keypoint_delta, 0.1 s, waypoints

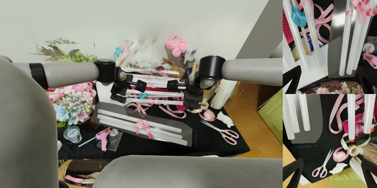R 214 437 394, 6 97 25, 23 -26 94, 89. L -85 442 437, 6 97 25, -22 26 -94, 89. Base. Camera 671, -1 71 70, 100 1 0

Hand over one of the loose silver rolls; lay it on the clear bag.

R500500500501499502503498501 L500500500499500499499500500 B519504495
